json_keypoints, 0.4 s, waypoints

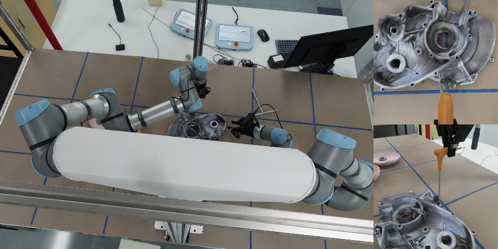R 437 -241 196, 41 69 -60, 86 -50 0, 40. L 585 -35 231, 0 0 -100, 3 100 0, 18. Camera -261 -24 1645, 42 2 -91, 10 -100 2
{"right": {"points": [388.3, -324.1, 267.9, 411.2, -226.3, 196.0, 462.7, -256.4, 196.1]}, "left": {"points": [585.6, -35.2, 351.4, 585.6, -16.6, 231.4, 584.5, -54.3, 231.4]}}

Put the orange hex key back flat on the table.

{"right": {"points": [431.3, -277.4, 320.4, 439.1, -185.0, 238.7, 495.7, -201.6, 247.0]}, "left": {"points": [556.6, 3.4, 355.8, 558.1, -22.5, 238.2, 567.6, -39.6, 243.9]}}
